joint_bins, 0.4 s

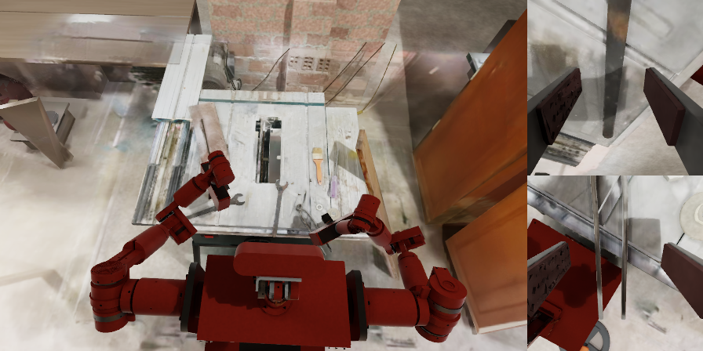R joints 146 -82 -123 -119 51 133 38, 289 -182 59, 27 17 -95, 49 -87 -1, 72. L joints -130 -99 138 -95 -30 135 -2, 384 227 51, -7 14 -99, -87 -49 -1, 49. Camera -89 27 1156, 48 1 -88, 4 -100 1

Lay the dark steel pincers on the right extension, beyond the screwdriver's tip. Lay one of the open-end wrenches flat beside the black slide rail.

127 126 124 123 126 125 129 190 121 129 141 135 114 120 126 123
